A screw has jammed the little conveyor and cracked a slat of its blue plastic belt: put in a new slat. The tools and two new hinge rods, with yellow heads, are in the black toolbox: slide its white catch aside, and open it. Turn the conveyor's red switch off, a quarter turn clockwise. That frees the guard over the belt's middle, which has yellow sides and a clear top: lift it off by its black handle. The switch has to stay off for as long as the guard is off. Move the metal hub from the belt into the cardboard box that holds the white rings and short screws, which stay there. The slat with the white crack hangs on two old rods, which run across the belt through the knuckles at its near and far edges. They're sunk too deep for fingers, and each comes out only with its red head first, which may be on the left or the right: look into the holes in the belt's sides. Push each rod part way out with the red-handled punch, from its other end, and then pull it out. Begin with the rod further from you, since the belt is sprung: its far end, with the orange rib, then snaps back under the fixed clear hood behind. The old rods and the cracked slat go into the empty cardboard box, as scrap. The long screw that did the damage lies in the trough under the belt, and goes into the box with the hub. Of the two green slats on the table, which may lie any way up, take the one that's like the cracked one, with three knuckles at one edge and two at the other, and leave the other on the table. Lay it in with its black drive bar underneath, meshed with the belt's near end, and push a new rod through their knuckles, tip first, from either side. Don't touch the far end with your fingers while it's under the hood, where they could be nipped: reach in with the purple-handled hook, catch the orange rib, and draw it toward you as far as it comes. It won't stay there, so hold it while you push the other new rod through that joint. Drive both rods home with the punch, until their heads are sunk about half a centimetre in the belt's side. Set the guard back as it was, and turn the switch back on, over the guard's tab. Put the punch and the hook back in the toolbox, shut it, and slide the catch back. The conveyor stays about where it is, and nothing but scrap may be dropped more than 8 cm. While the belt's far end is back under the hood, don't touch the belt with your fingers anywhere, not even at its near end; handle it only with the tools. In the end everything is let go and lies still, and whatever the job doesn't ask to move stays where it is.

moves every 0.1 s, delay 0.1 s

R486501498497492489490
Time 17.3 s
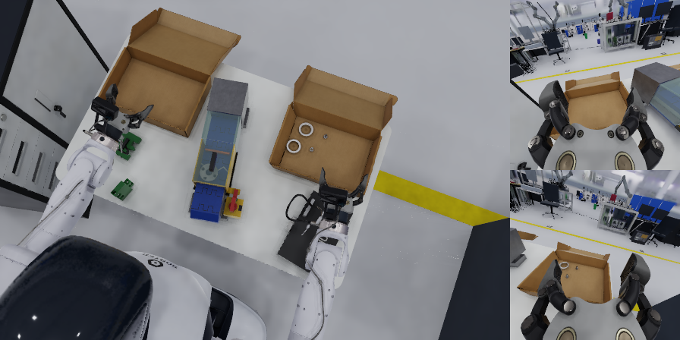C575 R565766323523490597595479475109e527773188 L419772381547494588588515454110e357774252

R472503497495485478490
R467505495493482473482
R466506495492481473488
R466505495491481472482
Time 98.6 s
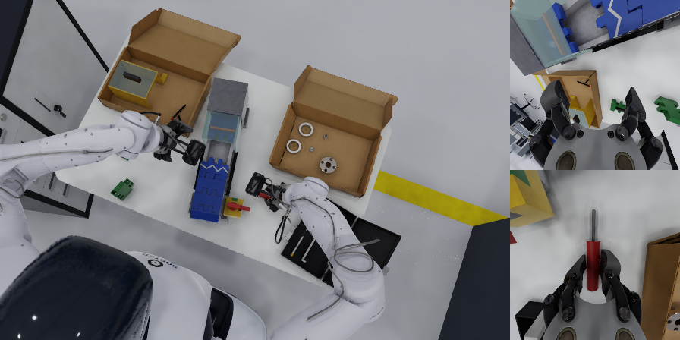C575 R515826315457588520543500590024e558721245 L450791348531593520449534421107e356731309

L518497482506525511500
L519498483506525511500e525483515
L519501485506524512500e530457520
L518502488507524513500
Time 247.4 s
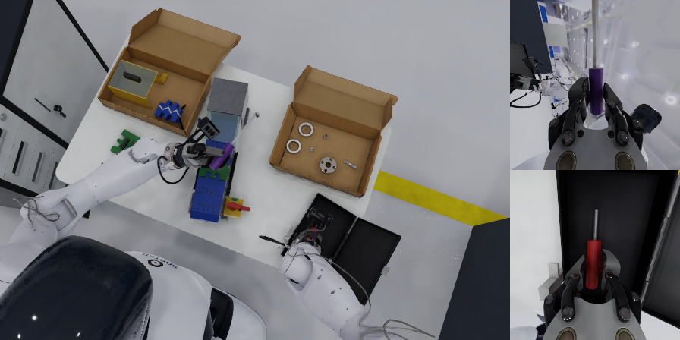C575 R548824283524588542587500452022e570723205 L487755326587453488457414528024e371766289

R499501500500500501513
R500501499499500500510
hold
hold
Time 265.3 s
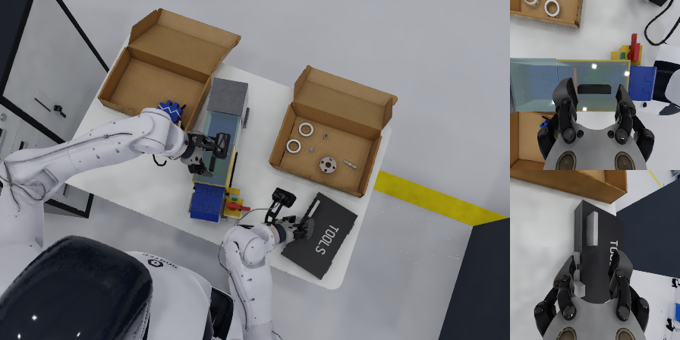C575 R542811293573559535569441457062e510778194 L475793332555583489482498402074e367742309

L501498501
L500498501
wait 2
R495496498 L494485501
R491493496 L487472502
R484493489504500512491e474499483 L483463506
R480495483508501523491e467496472 L482463506
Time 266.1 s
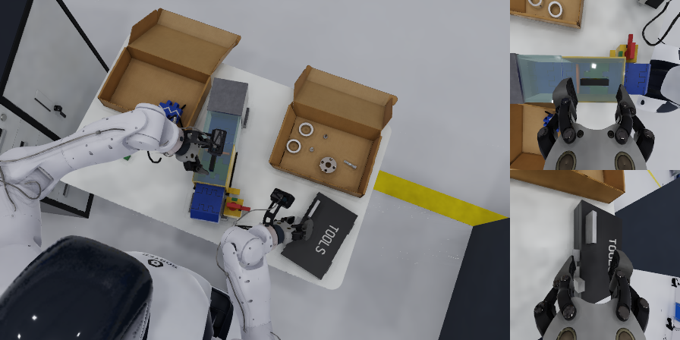C575 R540809292571561536570443457061e508778193 L471786333555583489483498402074e365739310

R481495476510504528484 L475465509
R482494477510503528489 L469467511
R483493478510503527484e476489470 L464469514
R484493477510503526490e473487471 L464469514
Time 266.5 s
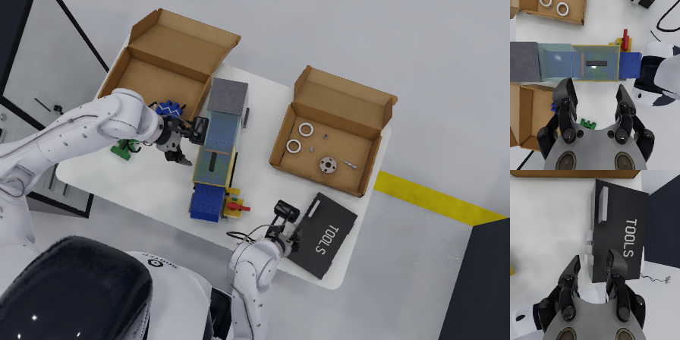C575 R531807284544578544585481450043e499776182 L460772336555583488482498402074e357733309

R491496484506503516494 L478482509
R501499492501502504500 L493494504e493492499
Le497495500
hold
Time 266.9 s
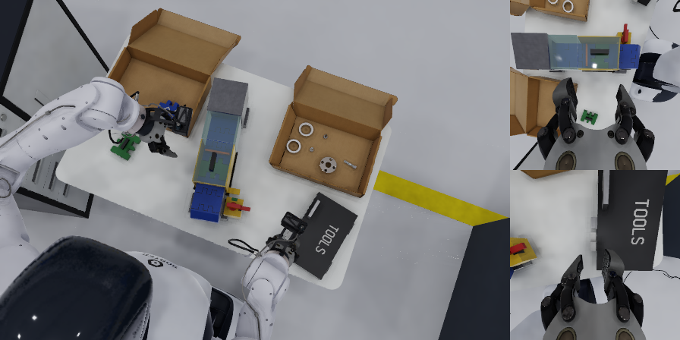C575 R529805279531582549585500447035e493773175 L453766339555583489483499401074e351728308

hold
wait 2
R503513506500500500494
R507526512500500500494
R508525512
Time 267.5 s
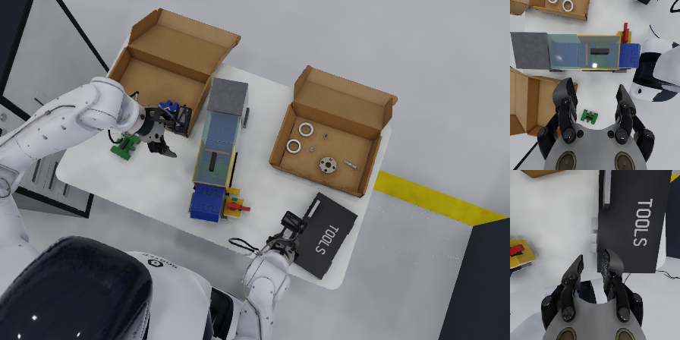C575 R529809281530582549585500447032e493773176 L453766339555583489483499402074e351728308

R507517510
R504507506500500499479
R502502503500500499479
R500500501500500500488
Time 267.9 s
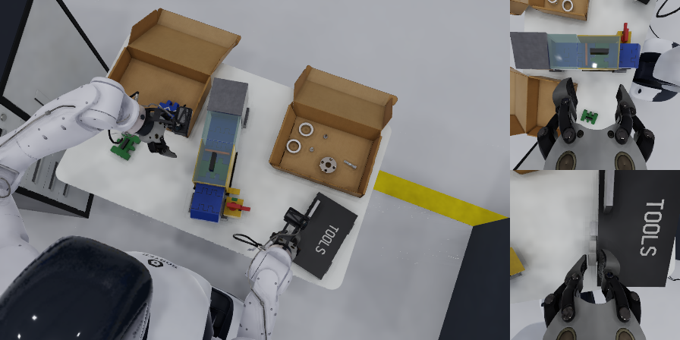C575 R531815284531582548585500447018e494775179 L453766339555583489483499402074e351728308

R500500501500500500495
R500500501500500500495
R500500501500500500495
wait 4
R504500506
R508500513
R511500517
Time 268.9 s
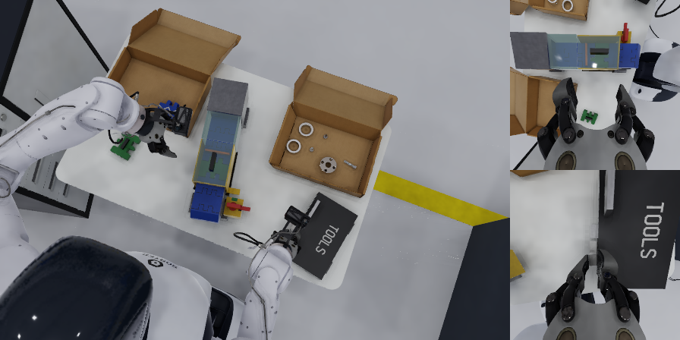C575 R532815286531582548585499447014e495775181 L453766339555583489483499402074e351728308

R511500518
R507500511
R502500503
hold
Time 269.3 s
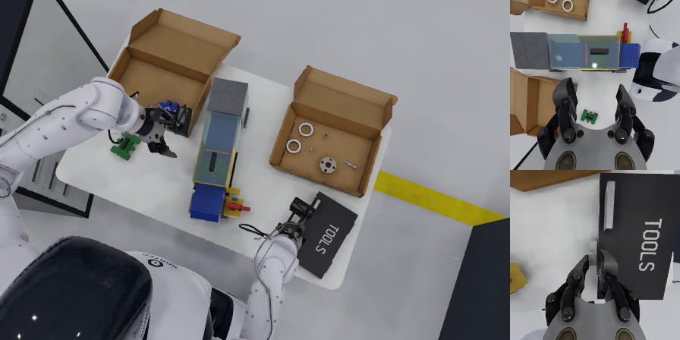C575 R535815291531582548585500447014e497777187 L453766339555583489483499402074e351728308

hold
R494500504500499500490
R487500509500497500490
R488500508
R492500504
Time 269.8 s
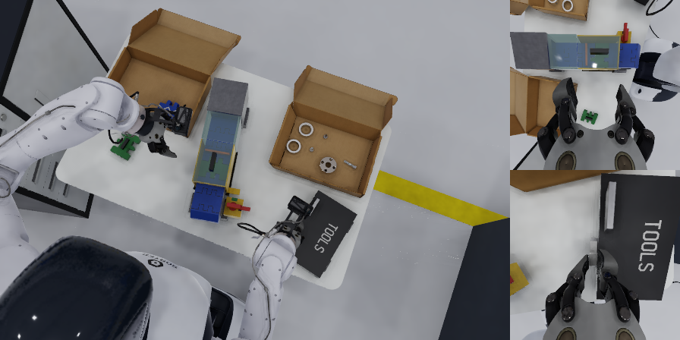C575 R534815292531582549585499448014e497778187 L453766339555583489483499402074e351728308

R497500501
R497500501
R497500501
R497500501
R497500501
R497500501
R498500501
hold
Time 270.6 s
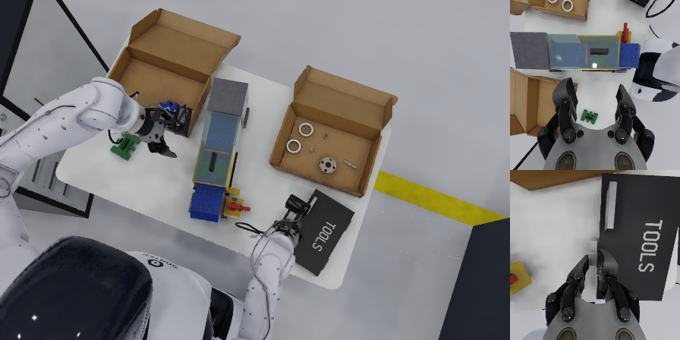C575 R533815293530582549586499449014e497778188 L453766339555583489483499402074e351728308

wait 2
R500500500501500500515
R500500500501500500515
R501500499500501500512
R503500498
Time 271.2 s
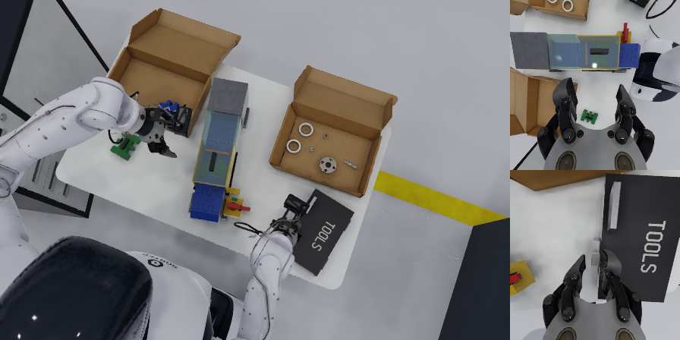C575 R531814294528582550586501450027e497778188 L453766339555583489483499402074e351728308

R503500498
R503500499
R502500499
R500488497
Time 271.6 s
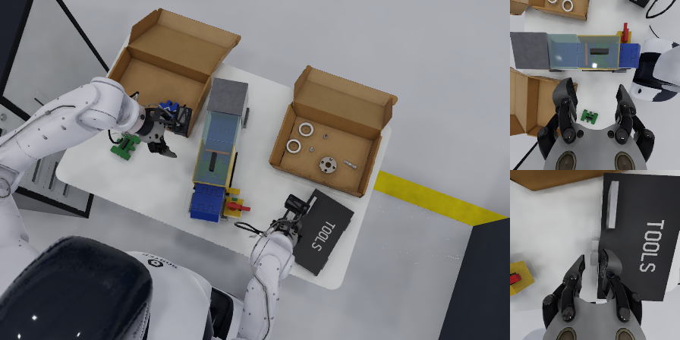C575 R532814293529582550586500449028e497778188 L453766339555583489483499402074e351728308

R498476495
R490473501499486497500
R481477506497472494500
R480479507496468493500
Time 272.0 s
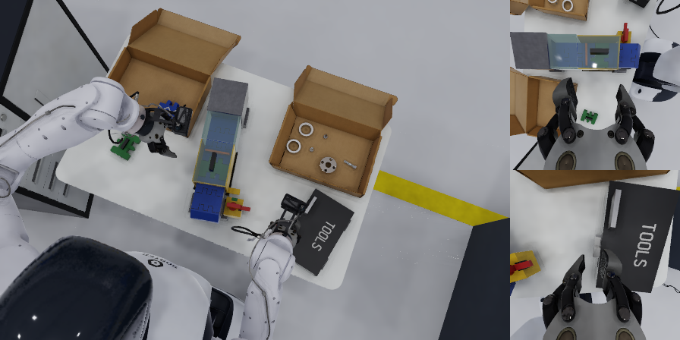C575 R529807292524583551592497461028e500778188 L453766339555583489483499402074e351728308

R480478508496468493500
R480480508496469492500
R479481508496469492500
R477485508496468493500
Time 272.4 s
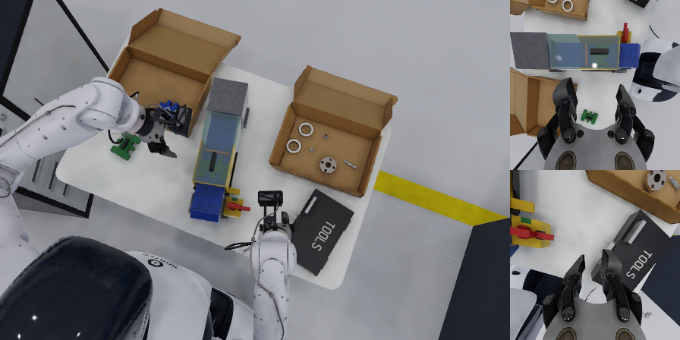C575 R519800294508585552599487506028e515776191 L453766339555583489483499402074e351728308

R479486509496467492500
R479490508495467492500e570468531
R479492508495468491500e553470535
R477495509496468492500
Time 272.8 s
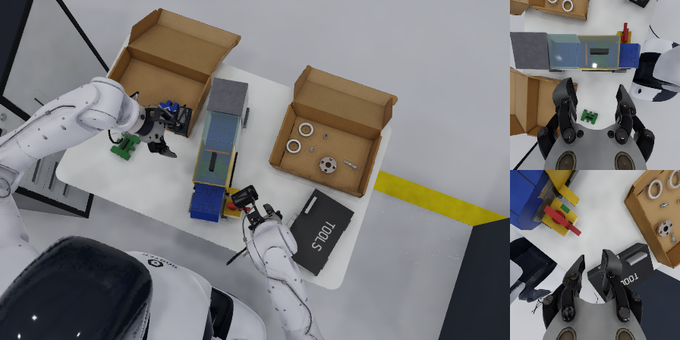C575 R509796297492588546584481551028e539768200 L453766339555583489483499402074e351728308

R474497509496468493500
R473499509496469493500e522476542
R475500509496468492500e518474545
R476500509495468492500
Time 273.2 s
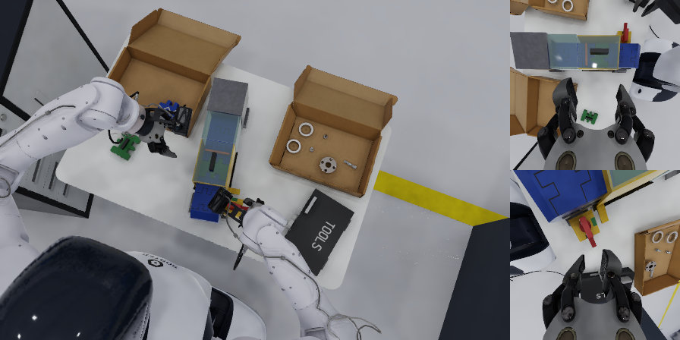C575 R497796299481592534549479585028e549759216 L453766339555583489483499402074e351728308

R474499510495468493500
R483498507498482496500
R496498504500495498500
Re503495502
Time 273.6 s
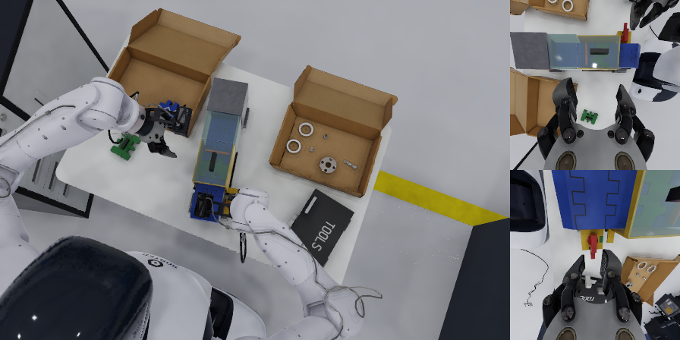C575 R489796301479595522517481597028e551753230 L453766339555583489483499402074e351728308

hold
hold
hold
hold
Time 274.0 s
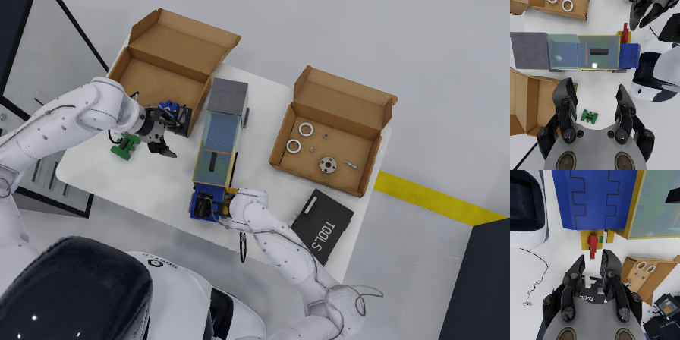C575 R489796302479595522517481597028e551752230 L453766339555583489483499402074e351728308

R498517504500500500495
R495533509501500500495
R492534505e497501505
R491525502e502493508
R499511503500500499491
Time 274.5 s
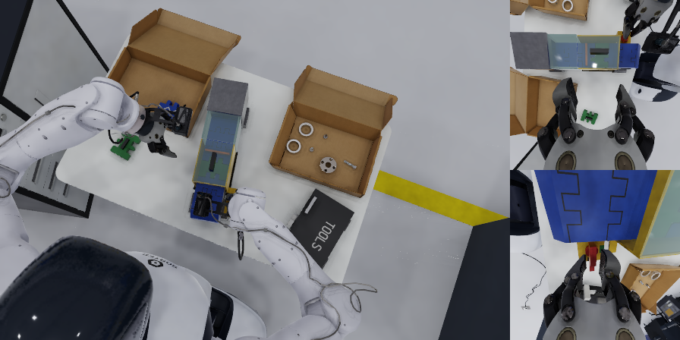C575 R487806304478595523517481597024e549754230 L453766339555583489483499402074e351728308

R501503501500500499491
R500499500500500500494
hold
hold
